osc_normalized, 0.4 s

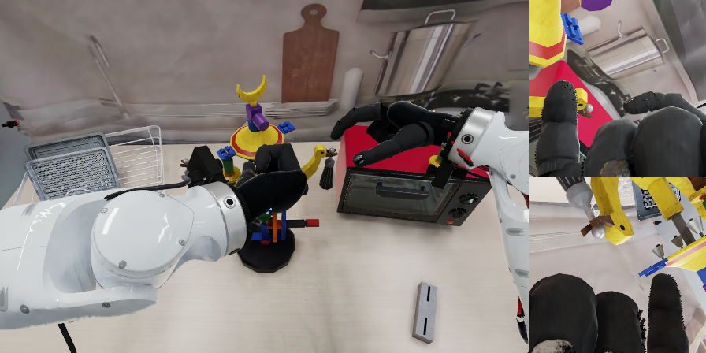R 449 -141 380, -30 89 -33, -95 -30 6, 50, tips -21 -123 197, -14 -193 196, -4 -127 90, 6 -125 86, 10 -127 69. L 426 -4 383, 93 22 -30, 24 -97 1, 25, tips -24 141 189, -19 168 181, -11 134 94, -1 132 80, 10 126 67. Camera 95 -10 697, 69 2 -72, 0 -100 -3

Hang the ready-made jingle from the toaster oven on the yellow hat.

[0.064, -0.180, -0.108, -0.372, -0.178, 0.029, -0.09, 0.000, 0.000, 0.000, 0.000, 0.000, 0.000, 0.000, 0.000, 0.000, 0.000, 0.000, 0.000, 0.000, 0.000, 0.000, 0.023, -0.008, 0.099, 0.000, -0.005, 0.045, 0.33, -0.016, -0.014, 0.004, -0.011, 0.017, 0.009, 0.000, 0.000, 0.000, 0.000, 0.000, 0.000, 0.000, 0.000, 0.000]
